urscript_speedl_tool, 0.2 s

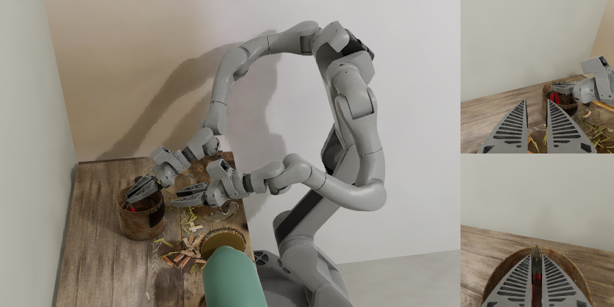R -349 1143 1397, -80 47 -38, -42 1 91, 17. L -164 1036 1262, -89 41 20, 22 1 97, 39. Camera 1289, 0 56 83, 100 0 0

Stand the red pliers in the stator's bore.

speedl(in_tool([0.001, 0.000, 0.002, -0.01, -0.02, 0.00]), a=5) # right
rq_move(197) # right
speedl(in_tool([0.000, 0.000, 0.000, 0.00, 0.00, 0.00]), a=5) # left
rq_move(170) # left
